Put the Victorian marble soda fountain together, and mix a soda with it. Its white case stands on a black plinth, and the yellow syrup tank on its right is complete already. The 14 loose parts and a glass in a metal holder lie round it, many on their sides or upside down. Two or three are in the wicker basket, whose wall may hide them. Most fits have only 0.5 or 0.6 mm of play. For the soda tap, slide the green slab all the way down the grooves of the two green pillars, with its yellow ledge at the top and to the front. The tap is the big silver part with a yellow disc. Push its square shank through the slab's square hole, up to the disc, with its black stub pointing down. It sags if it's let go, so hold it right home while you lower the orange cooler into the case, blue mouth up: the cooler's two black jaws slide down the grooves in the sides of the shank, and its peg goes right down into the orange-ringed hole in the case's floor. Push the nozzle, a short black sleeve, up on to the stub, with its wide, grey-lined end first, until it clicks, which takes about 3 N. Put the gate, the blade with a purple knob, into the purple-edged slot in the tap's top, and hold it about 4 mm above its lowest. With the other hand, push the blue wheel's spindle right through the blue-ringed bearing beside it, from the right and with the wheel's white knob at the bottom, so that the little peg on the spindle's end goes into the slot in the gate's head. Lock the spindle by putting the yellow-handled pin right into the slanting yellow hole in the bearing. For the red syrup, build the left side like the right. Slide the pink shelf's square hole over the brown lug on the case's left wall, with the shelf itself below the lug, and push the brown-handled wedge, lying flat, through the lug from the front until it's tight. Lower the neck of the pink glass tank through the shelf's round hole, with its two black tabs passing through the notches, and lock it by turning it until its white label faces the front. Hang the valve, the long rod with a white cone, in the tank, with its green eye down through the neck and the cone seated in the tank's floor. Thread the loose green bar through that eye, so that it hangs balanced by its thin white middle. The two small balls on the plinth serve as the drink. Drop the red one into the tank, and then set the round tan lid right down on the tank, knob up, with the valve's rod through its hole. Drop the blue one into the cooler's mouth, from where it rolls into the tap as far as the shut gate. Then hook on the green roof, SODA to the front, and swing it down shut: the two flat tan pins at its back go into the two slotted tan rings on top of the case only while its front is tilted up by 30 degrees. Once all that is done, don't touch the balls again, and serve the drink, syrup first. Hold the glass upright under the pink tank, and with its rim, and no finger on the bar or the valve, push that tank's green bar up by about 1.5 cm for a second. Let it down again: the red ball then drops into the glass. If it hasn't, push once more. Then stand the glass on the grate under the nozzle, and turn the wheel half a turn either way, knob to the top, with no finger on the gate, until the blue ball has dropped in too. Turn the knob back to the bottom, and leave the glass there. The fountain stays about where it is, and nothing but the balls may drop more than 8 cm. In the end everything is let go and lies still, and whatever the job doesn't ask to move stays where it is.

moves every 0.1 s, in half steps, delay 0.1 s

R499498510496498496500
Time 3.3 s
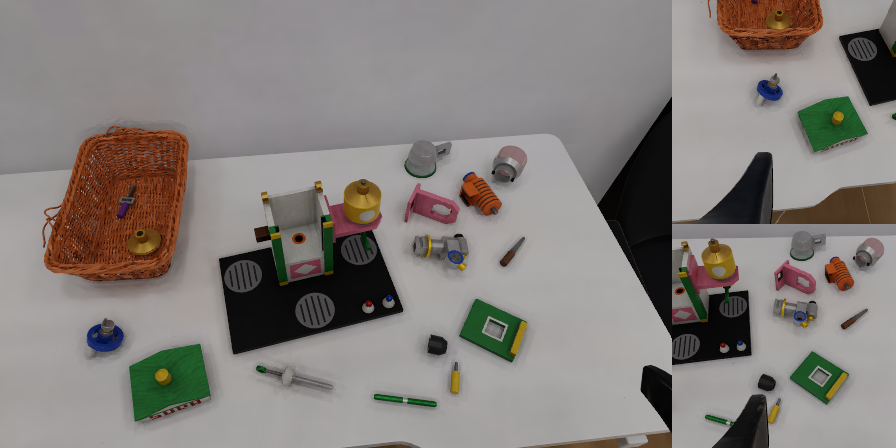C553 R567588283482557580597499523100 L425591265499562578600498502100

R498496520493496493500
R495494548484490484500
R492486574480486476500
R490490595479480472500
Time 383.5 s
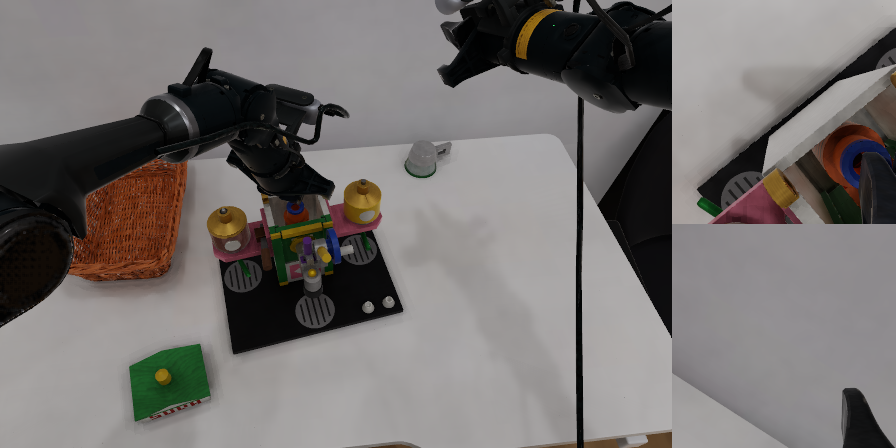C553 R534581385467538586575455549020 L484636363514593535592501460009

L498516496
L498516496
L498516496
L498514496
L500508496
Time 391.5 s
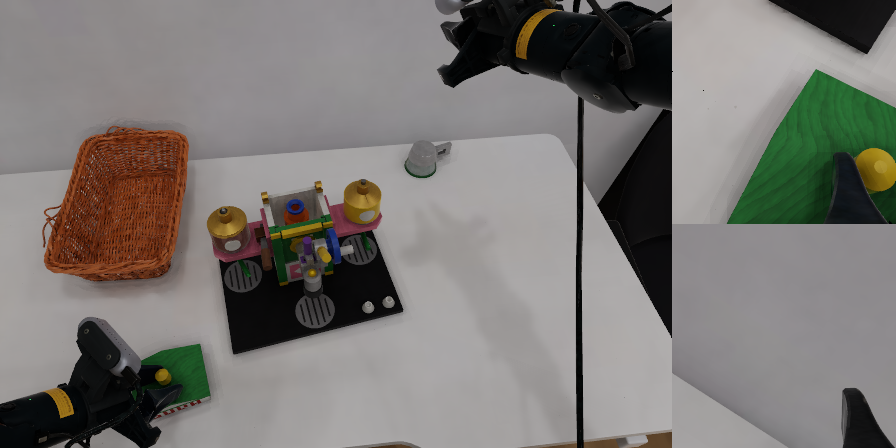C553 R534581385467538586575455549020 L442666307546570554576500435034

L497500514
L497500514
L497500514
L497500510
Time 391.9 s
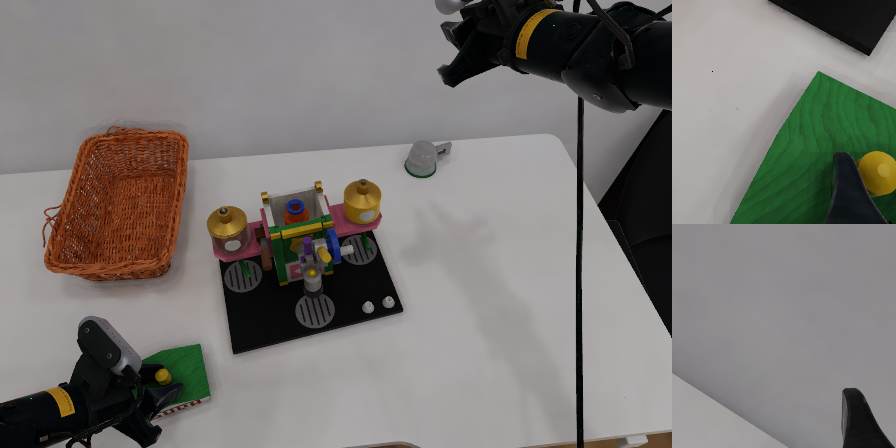C553 R534581385467538586575455549020 L442666307546570555577500436034

L499500506
hold
hold
hold
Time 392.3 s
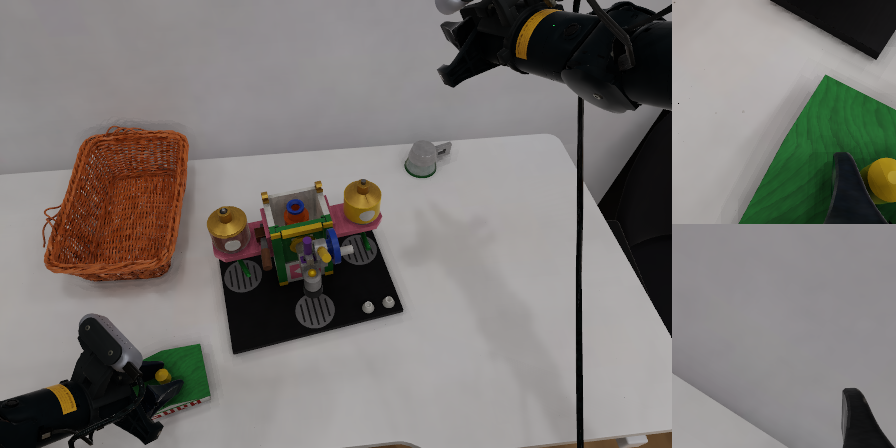C553 R534581385467538586575455549020 L441667308546570555577500437034

hold
L500500500500500500466
L498500502500500500466
L498494500500500500480
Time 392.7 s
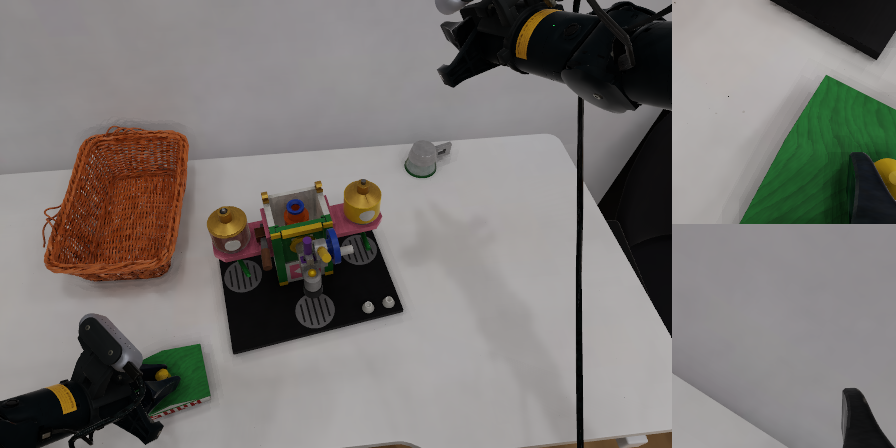C553 R534581385467538586575455549020 L441667308545570556577500437018

L498490500500500500484
L498466500500500500484
L500444500500500500484
L503426494
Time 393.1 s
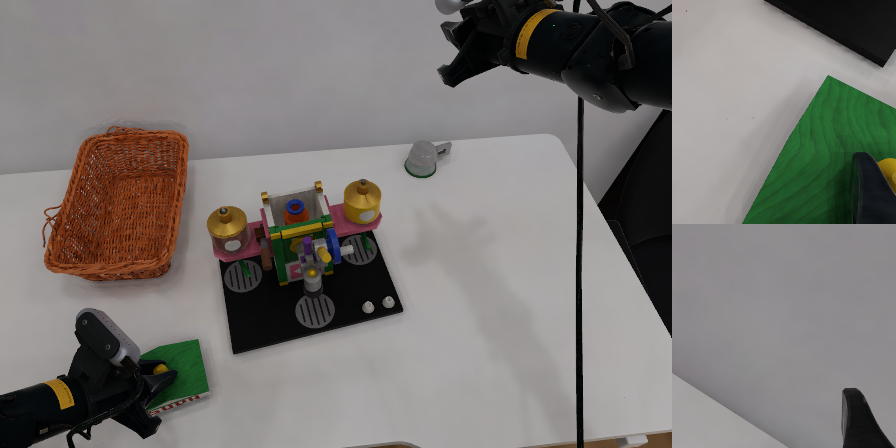C553 R534581385467538586575455549020 L441664310544569557578501437017

L505418486
L506434484
L506454483
L506478484
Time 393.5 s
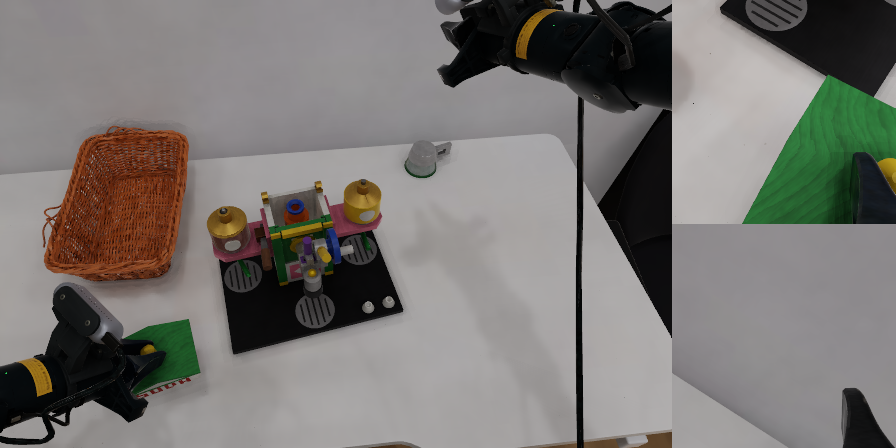C553 R534581385467538586575455549020 L440651311544569558578502438017

L504492484
L503498486
L503500488
L503500490
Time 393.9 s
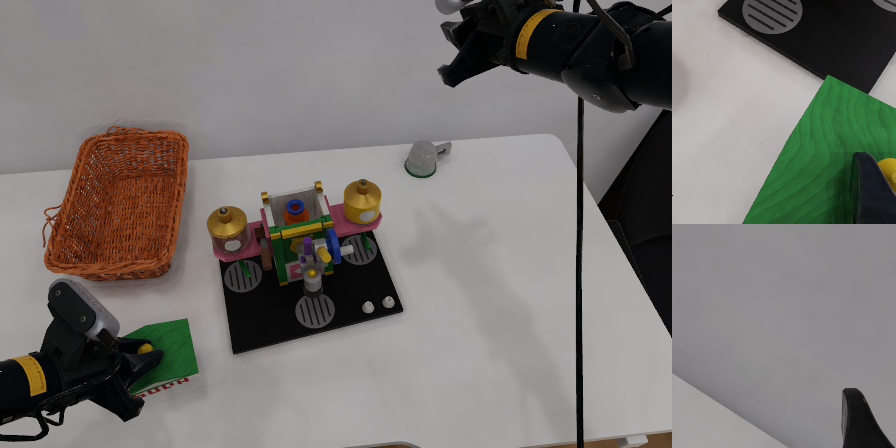C553 R534581385467538586575455549020 L441649310544569557578501438017

L503500490
L503500492
L500498496
hold
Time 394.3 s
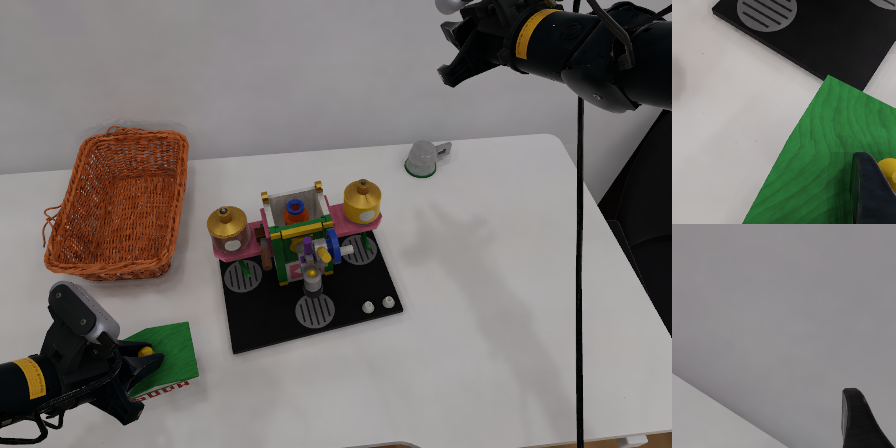C553 R534581385467538586575455549020 L441649309545570556578500437017

hold
hold
hold
R498516498496498504500 L500496500501502506490
R494534495493496507500 L502492500503504514490
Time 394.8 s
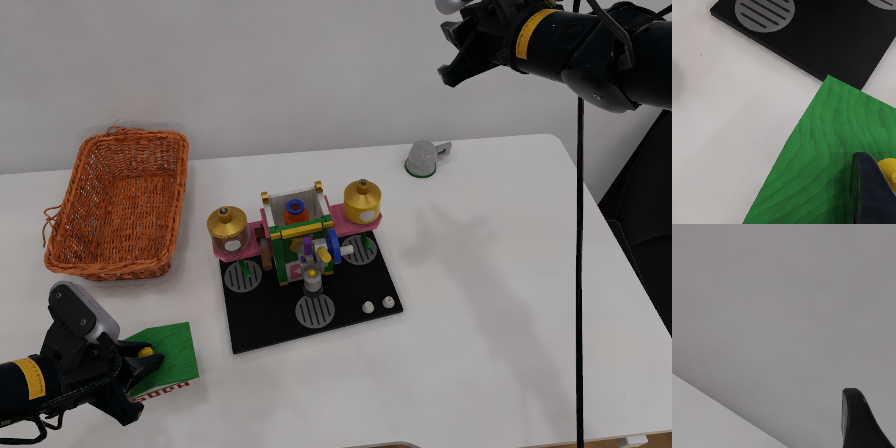C553 R534581385466538586575455549020 L441649309545570556577501437017

R486576484482492516500 L503478510503502526490
R477616473473488523500 L504466519502498536490
R474646459464488533500 L506450535501486532490
R473654449460488536500 L511440551498476524490
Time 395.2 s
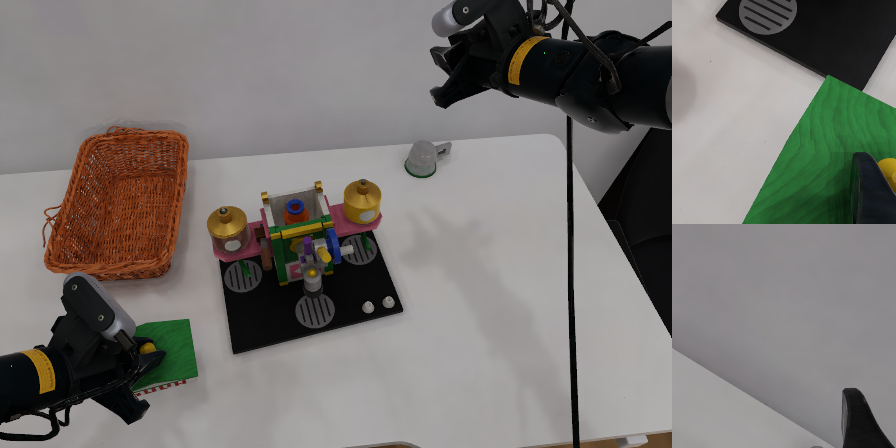C553 R531591382459541582576466555020 L442645309536575555575513435017

R475648435458490540500 L527424569493462505490
R476640425455492544500 L546416577489454493490
R477630411451494547500 L570412578482450478490
R478622401449496551500 L589412575475448467490
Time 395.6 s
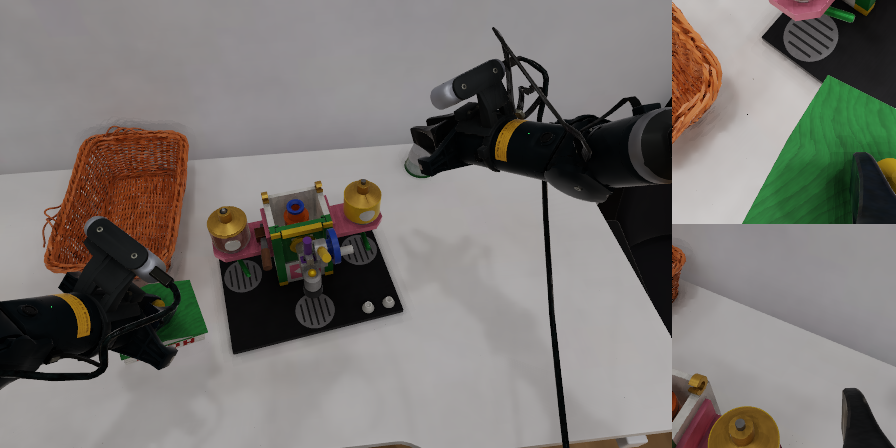C553 R527615371446549569578497563020 L447634319521579557584515448017

R481608391446498553500 L605418571470454459490
R485594388446502555500 L618424566467460454490
R489566408455504546500 L624438561462470456490
R493542431466504535500 L626446561462476456490
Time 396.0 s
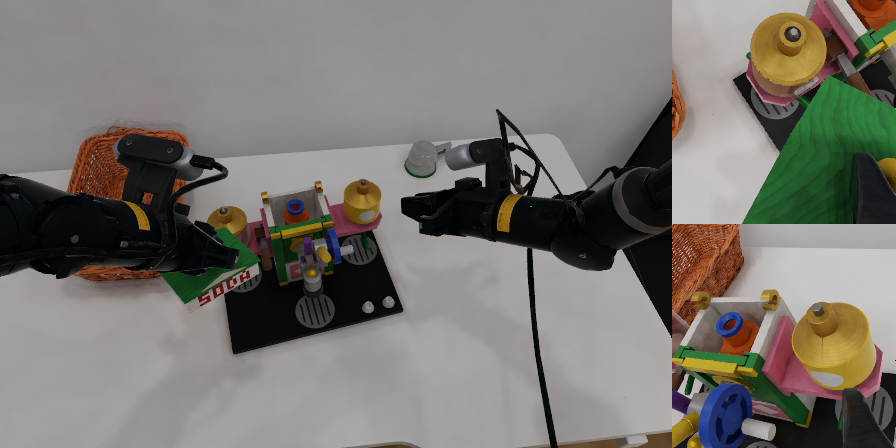C553 R524632354433550555573536558020 L463620332523583551596491472017

R496520459482502520500 L620456565464486458490
R498510478491500511500 L616462566466492460490
R499508486493500505500 L601474569471506465490
R501508488494500503500 L587484573475516469490
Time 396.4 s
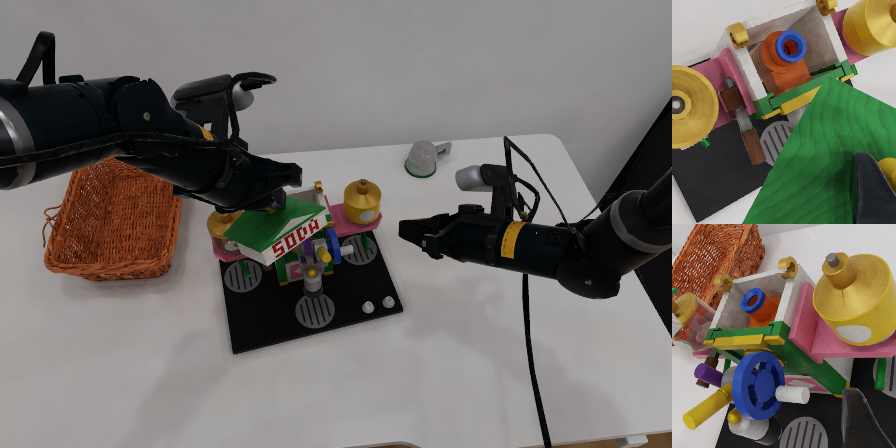C553 R523635349428547552570549552020 L482614343537585537593466485017

R501508488 L555506574486536476490
R501508488 L531522574498550482490
R501508490 L500536558511562489490
R501506494 L479542544521568492490
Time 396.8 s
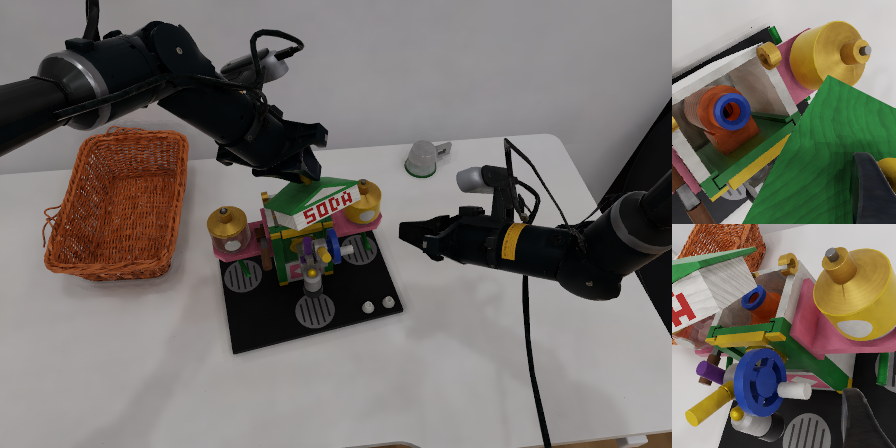C553 R523635348428547551570550551020 L490617356552583522585455472017

L477530524522558496490
L482516514519544496490
L495500508513526495490
L508488503507514495490
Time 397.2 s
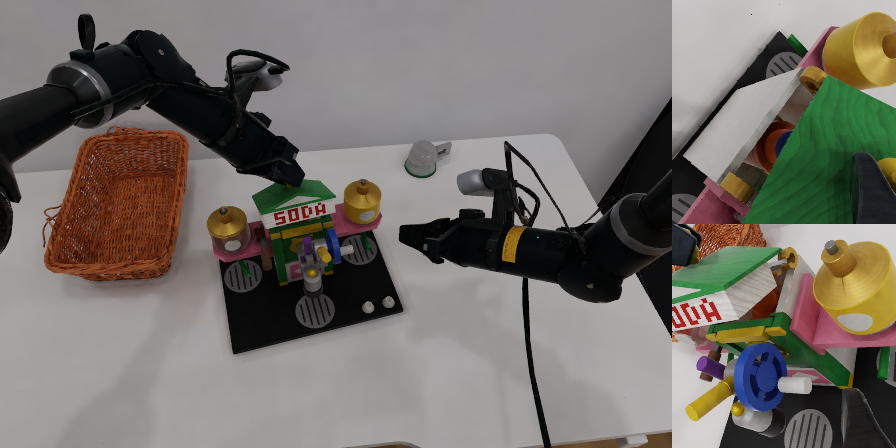C553 R523636348428548550569551551020 L484625361557581515573458446017

L510486499503508494490
L510486501503504494490
L510486501503504494490
L510486501503504494490
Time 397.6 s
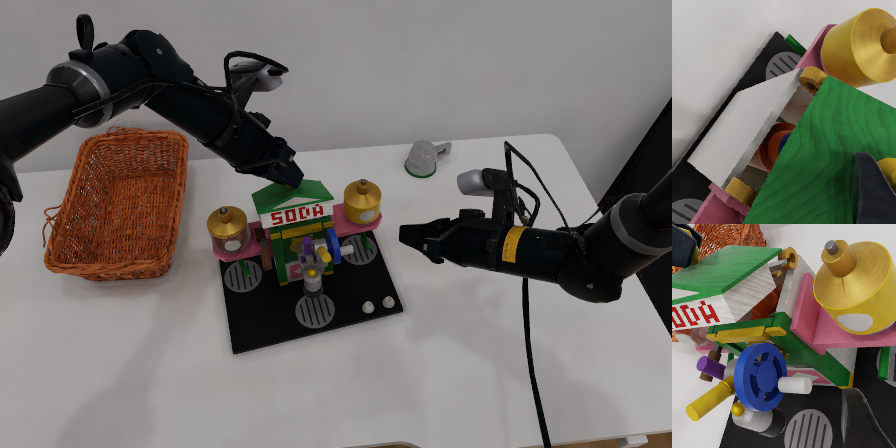C553 R523636348428548550569551551020 L484625361558580514571459443017

L508488501
L506492501
L502496500
hold
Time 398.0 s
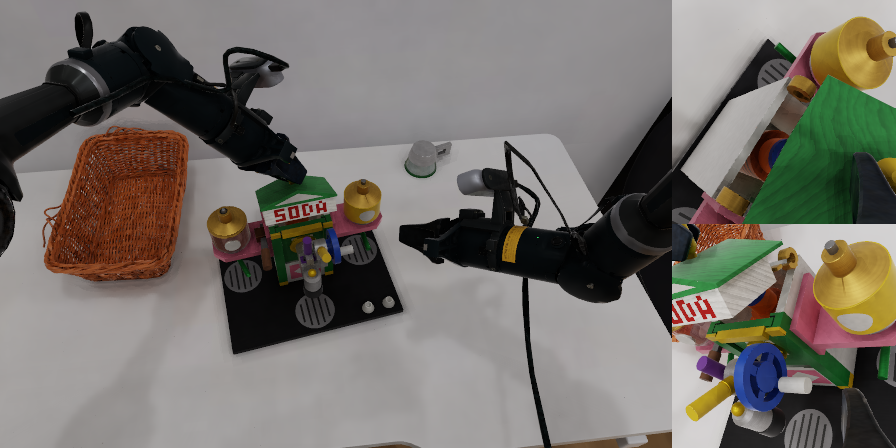C553 R523636348428548550569551551020 L485623361560579514569458442017

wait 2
L499504506
L499508510
L497508510
L497506506
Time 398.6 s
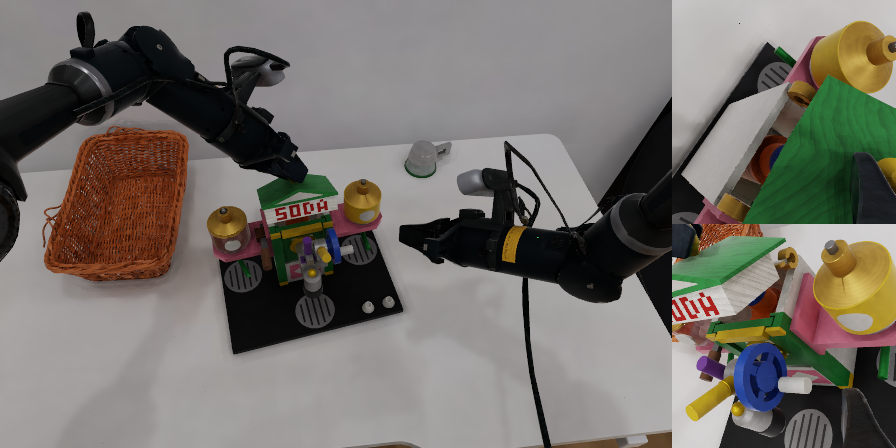C553 R523636348428548550569551551020 L485624362560579514569458441017

hold
hold
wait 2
L496502504
L495502510
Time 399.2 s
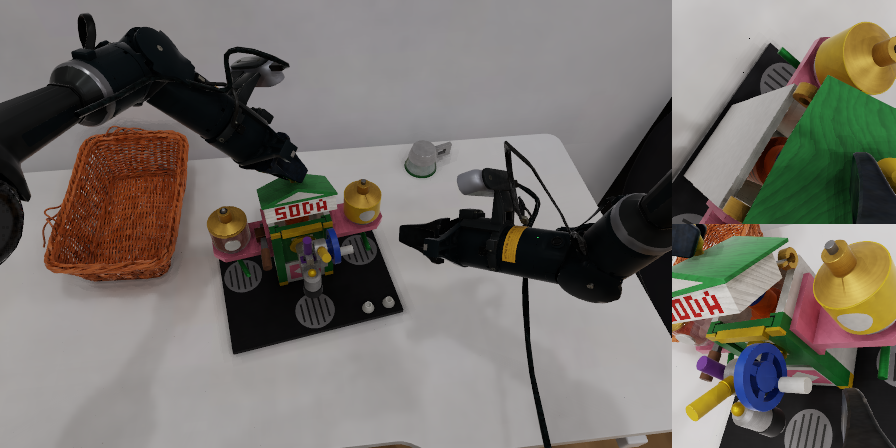C553 R523636348428548550569551551020 L485624362560579514569458441017

L493502507
L492502501
L494504497
L500506496
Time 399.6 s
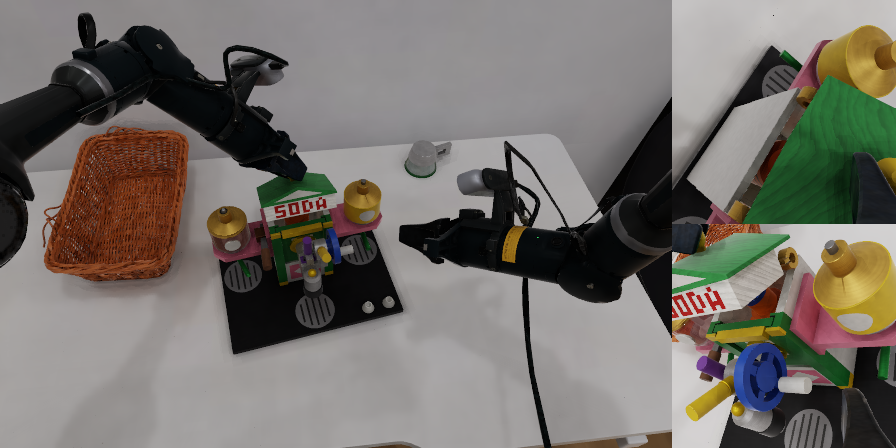C553 R523636348428548550569551551020 L485624363560579514569457441017

L502506498
L504506500
L504504500
L504500502
L500498504
L496498504
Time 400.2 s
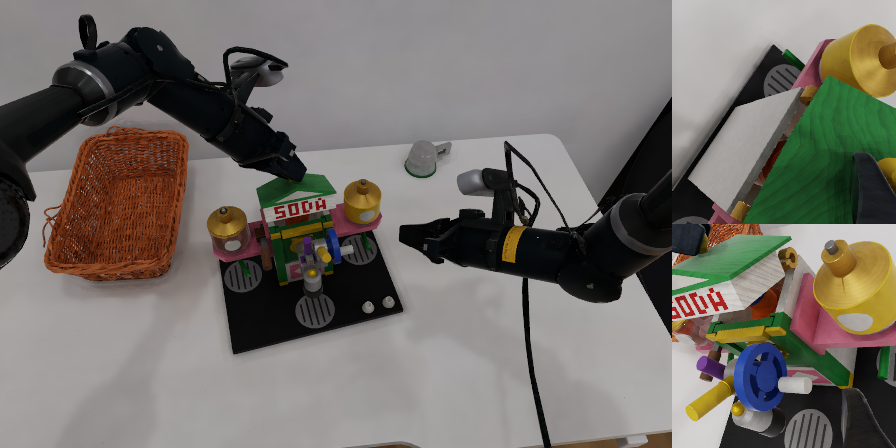C553 R523636348428548550569551551020 L485625363560579513569457441017

L494500501
L492500501
L496502500
L500504498
L504504498
L504504500
L504504502
L504502502
L500498504
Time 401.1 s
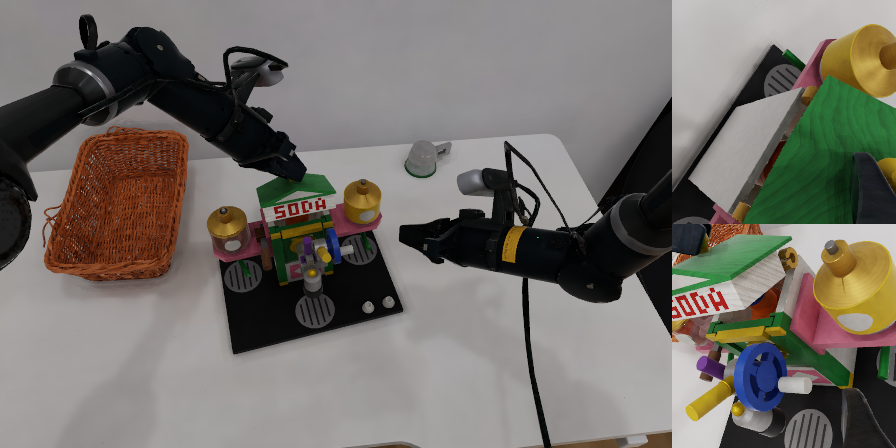C553 R523636348428548550569551551020 L485625363560579513569457441017

L496498504
L496500504
L495504506
L498502504
L498502504
L498502504
L498502504
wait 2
L497502506
L495506508
